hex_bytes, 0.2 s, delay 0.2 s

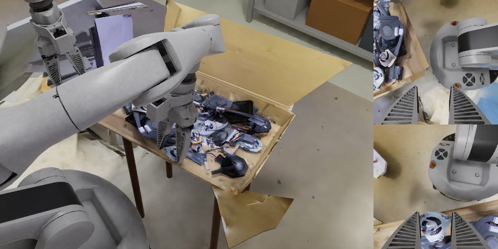R -48 998 673, -14 95 -27, -71 9 70, 63. L -332 922 857, 12 98 -17, -83 0 -56, 63. Camera 1124, 0 79 61, 100 0 0

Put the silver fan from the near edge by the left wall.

7FB80281280380D7FFCE580080080080080080076D
